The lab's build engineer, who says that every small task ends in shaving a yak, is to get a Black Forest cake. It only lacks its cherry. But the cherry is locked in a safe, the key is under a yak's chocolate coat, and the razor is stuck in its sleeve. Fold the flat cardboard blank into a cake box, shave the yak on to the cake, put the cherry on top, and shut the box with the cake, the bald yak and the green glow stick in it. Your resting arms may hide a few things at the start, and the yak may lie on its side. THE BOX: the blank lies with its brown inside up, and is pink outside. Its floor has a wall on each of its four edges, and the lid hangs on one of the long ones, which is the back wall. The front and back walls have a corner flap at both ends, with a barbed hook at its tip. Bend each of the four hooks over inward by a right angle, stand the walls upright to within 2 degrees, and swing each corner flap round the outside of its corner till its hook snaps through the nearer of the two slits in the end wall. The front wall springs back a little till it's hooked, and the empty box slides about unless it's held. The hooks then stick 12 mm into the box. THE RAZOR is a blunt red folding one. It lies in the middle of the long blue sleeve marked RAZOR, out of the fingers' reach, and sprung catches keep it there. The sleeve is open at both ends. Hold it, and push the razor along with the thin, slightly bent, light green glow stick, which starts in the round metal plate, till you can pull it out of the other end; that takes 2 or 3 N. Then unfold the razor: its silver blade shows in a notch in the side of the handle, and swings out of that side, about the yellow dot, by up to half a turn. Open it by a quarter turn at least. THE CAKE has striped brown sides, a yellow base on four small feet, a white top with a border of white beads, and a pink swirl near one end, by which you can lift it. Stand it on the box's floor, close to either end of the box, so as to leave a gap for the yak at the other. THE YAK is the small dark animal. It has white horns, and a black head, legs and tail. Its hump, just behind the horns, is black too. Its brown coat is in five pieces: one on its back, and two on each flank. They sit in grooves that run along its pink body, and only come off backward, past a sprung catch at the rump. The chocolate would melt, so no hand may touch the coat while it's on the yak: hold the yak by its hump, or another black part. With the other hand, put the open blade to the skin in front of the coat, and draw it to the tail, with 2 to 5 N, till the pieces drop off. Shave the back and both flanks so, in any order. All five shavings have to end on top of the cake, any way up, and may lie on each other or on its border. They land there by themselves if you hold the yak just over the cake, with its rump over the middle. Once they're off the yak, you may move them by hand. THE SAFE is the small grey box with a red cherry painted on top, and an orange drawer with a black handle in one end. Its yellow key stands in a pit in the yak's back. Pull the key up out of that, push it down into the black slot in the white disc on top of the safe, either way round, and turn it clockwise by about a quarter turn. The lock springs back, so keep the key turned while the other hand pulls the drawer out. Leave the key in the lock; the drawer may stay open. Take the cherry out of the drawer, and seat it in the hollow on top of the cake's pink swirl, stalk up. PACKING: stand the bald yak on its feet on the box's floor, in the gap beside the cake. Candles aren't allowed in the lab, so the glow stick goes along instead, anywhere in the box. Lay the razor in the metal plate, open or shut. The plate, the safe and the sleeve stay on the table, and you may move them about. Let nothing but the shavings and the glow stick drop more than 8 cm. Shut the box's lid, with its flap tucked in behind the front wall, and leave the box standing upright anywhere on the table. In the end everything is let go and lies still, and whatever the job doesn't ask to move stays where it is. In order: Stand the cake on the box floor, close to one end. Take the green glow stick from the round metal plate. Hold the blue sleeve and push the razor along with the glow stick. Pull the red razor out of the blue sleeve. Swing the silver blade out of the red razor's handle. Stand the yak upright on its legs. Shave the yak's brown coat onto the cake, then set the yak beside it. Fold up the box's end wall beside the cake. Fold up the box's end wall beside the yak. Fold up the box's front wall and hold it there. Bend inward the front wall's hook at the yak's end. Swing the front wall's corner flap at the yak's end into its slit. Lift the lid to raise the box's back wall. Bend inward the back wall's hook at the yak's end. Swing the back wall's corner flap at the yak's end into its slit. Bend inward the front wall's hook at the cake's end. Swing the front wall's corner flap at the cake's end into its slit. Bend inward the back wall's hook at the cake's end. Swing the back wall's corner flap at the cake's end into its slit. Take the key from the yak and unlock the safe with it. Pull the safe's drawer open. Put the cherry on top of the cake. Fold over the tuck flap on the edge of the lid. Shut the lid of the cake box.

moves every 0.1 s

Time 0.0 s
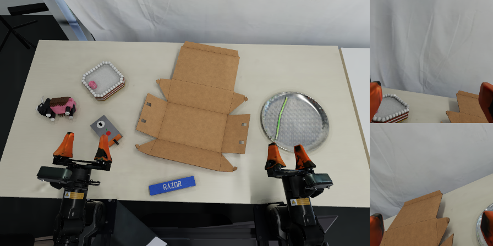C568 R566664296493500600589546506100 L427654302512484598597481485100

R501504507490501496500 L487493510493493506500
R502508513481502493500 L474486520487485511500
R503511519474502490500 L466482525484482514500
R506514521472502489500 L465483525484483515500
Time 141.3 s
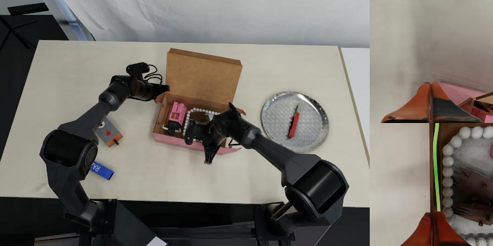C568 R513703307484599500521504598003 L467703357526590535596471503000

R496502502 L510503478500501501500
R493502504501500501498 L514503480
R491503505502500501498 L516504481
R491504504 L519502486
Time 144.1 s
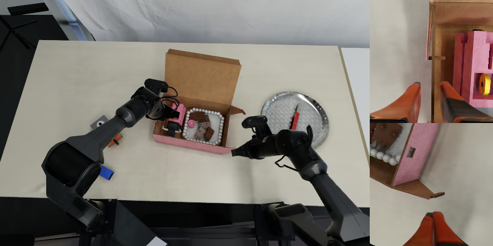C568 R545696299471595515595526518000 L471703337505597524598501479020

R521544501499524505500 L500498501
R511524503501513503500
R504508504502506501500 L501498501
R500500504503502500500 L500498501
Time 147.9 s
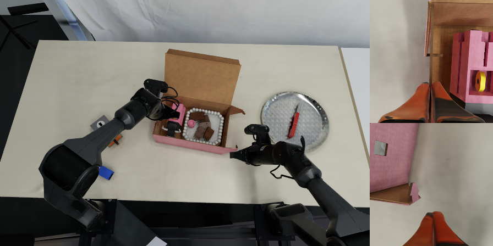C568 R543704297470593519595529505000 L471702337505596526598501480003

R479499502 L500504500
R475498512 L500504500
R481498516 L499504500
R488498517 L499503500
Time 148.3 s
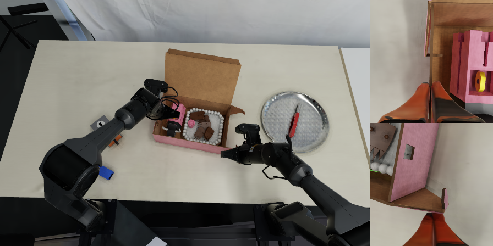C568 R536704299470593521596529505000 L471702337505596526598501480003

R496499517500501501500 L499503500
R500500517499501501500 L500503499
R500499520 L500503499
R498498523 L500503499
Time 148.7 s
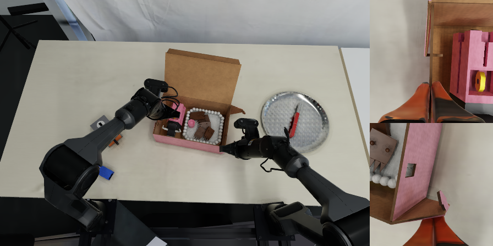C568 R536704303470593520595529505000 L471702337505596526598501480003

R494498525 L500504499
R491498526 L502505499
R489497526502500500500 L504506500
R487496525 L506508501
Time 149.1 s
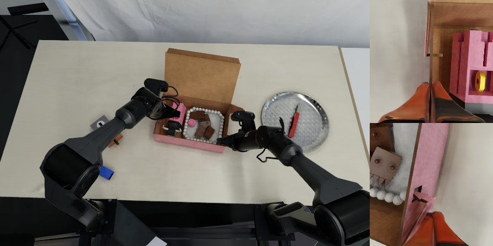C568 R534705309471594519596529504000 L471702337505596526598500481003

R483496521 L507507501501501500498
R479496517 L509507501
R481495514503500501500 L509507500
R486495512504500501500 L508507499
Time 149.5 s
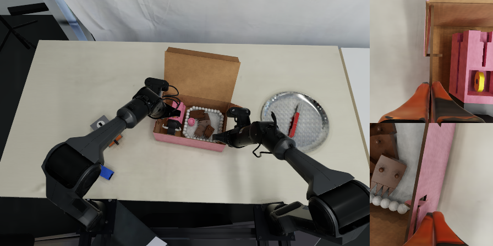C568 R532705312473595518596527503000 L471702338503596527598502481003

R488494510504500502500 L508507499
R488494510504499503500 L508507499
R506495499502499503500 L504504498
R525495489500499504500 L499500497
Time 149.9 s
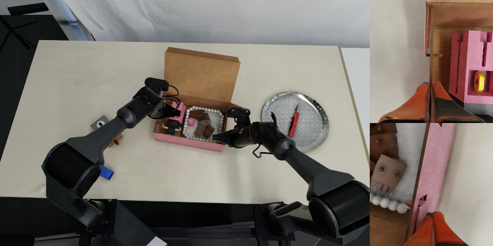C568 R533705312472594519596527504000 L471702338503596527598502481003

R532476498502503503500 L498499496
R534459510503507500500 L497499496
R529448524503513499500 L498500495
R529444534504518498500 L499501495499501499498
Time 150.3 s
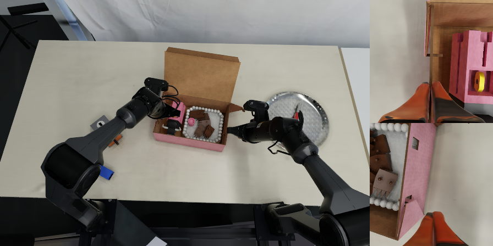C568 R542692316473593526596529496000 L471702338504596527598501481003

R532468547505524499500 L499501495
R535492556506529499500 L499502495
R533528550504527499500 L499503494
R529550541503524499500 L499503494
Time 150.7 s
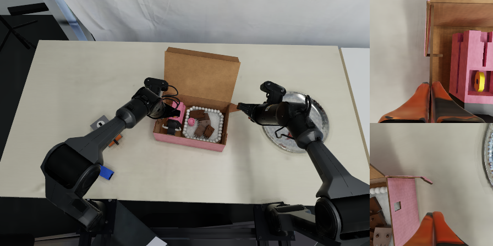C568 R552691331483591537591529470000 L471702338504596527598501481003

R522551529502517499500 L499503494
R516545521502513500500 L499503494
R508523514502507500500 L499504495
R504506509502502500500 L499504495498501500498
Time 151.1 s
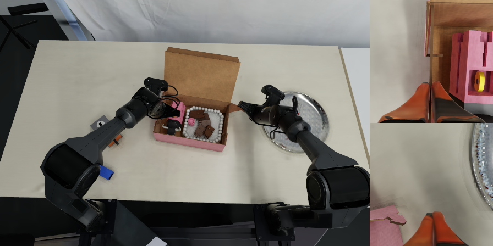C568 R556704337489591541587529459000 L471702338504596527598501481003

R502499505 L499504495
R502499504 L499504495
R502499503 L499504494
R502499503 L499504495
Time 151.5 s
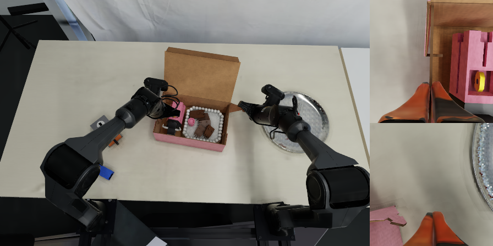C568 R556704337489591541587529460000 L471702338504596527598501481003

R502499504 L499503495
R502499504 L499503495
R502499504 L499503495
R502499504 L499503495
R502499504 L499503495
R502499503 L499503495
L499503495
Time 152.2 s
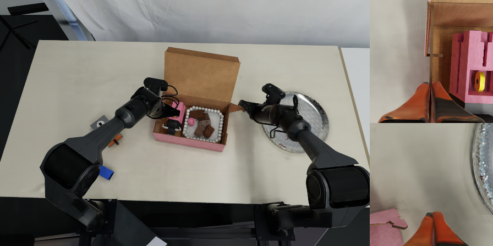C568 R557703338489590542587529460000 L471702338505596527598500481003

L499503495
L499503496
L499503495
R491502506 L501500501501500500498
R482503513499499499500 L502498506503500500498
R479502510 L502498505
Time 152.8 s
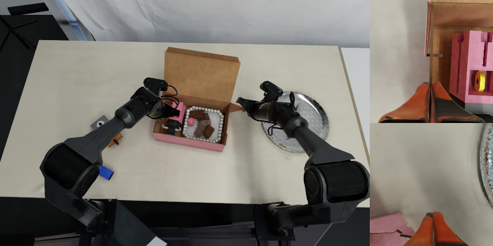C568 R554704341489590542586529459000 L471702338505596527598500481003

R480500503500499499500 L502499504
R484500498 L502499502501501500498
R485501499 L501500501
R488501500 L501500500
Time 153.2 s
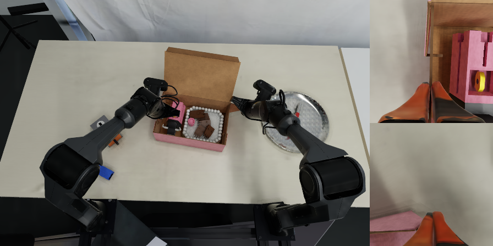C568 R550704342489590542587529459000 L471702338505596527598500481003

R491501500 L501501500500500500498
R494500499
R495500499 L500501500
R506500496
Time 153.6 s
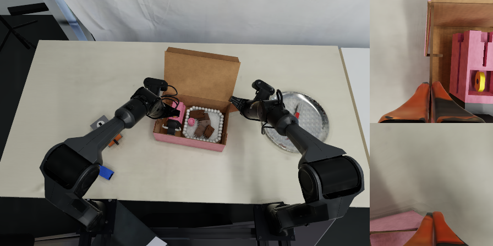C568 R549704342490590542587529459000 L471702338505596527598500481003

R517499493500499501500
R517500504499499501500
R514500516 L500501499
R499500521
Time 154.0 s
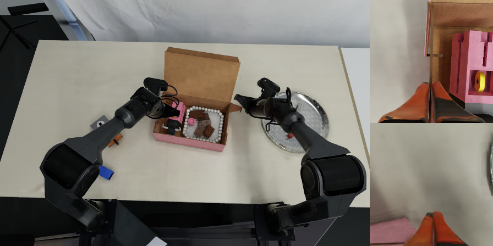C568 R553704345488590541586530459000 L471702338505596527598500481003

R489501519499499499500
R480501510
R474501502
R479500494
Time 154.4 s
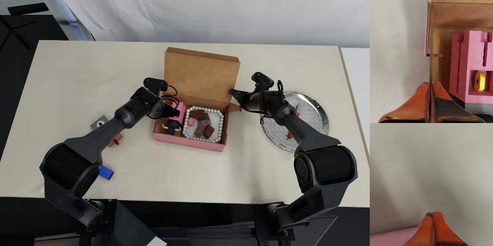C568 R549704349489591541587529459000 L471702338505596527598500481003

R486498489500499499500
R491497486502499499500
R493496483503499500500
R491498481
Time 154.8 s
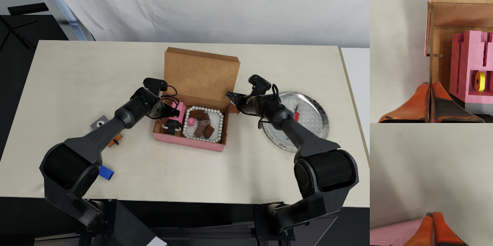C568 R546703346489590543586530459000 L471702338505596527598500481003

R489500480
R485501480 L502502500
R483502480 L503503500
R481503483 L505504501
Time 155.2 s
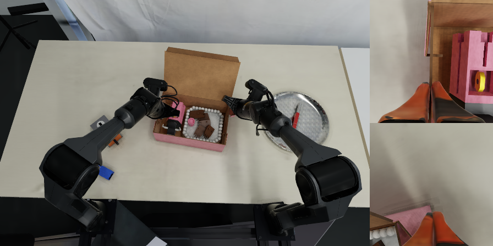C568 R542702342489589544586531460000 L471702338505596527598500481003

R480503486 L507505501
R478505490497499499500 L509504502501501500498
R477507492496499498500 L512504503
R479507493496498499500 L511504503
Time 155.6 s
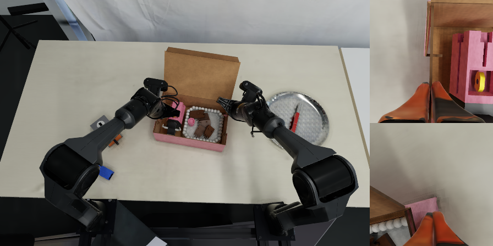C568 R538703341491590543586529458000 L471702338505596528598501481003

R485506493497498499500 L511504503
R486506494498497500500 L510504503
R485506494499497501500 L510504503
R504504491500497502500 L506500503
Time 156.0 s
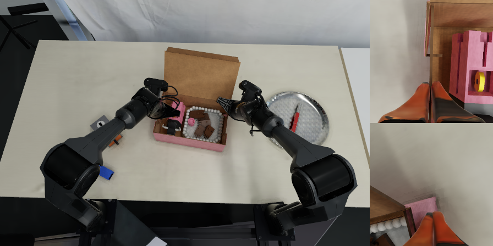C568 R538703341491590542587528458000 L471702338504596528598501481003

R523501488502498503500 L501497502
R528488473503489494530 L500497501
R528472462504480485530 L499496500
R519465455507470478520 L499497500500501499518
